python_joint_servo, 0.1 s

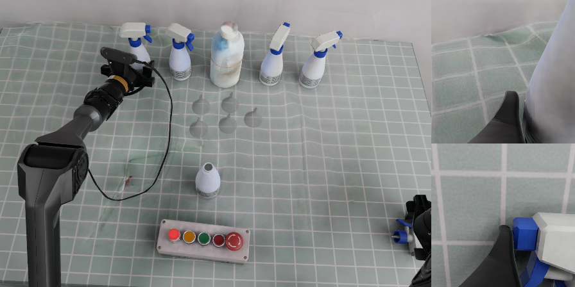R joints -41 93 -45 -6 39 56, 202 -466 16, 2 -12 -99, -100 2 -2, 74. L joints -6 139 -98 35 -21 -29, 639 198 44, 90 -26 -36, -28 -96 0, 62. Camera -2 3 861, 44 -2 -90, 2 -100 3
right.servo_j([-0.710, 1.631, -0.781, -0.097, 0.676, 0.972])
right.gripper.move(0.074)
left.servo_j([-0.098, 2.429, -1.706, 0.617, -0.370, -0.509])
left.gripper.move(0.062)

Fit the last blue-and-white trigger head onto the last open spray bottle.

right.servo_j([-0.701, 1.560, -0.802, -0.090, 0.756, 0.954])
right.gripper.move(0.063)
left.gripper.move(0.077)
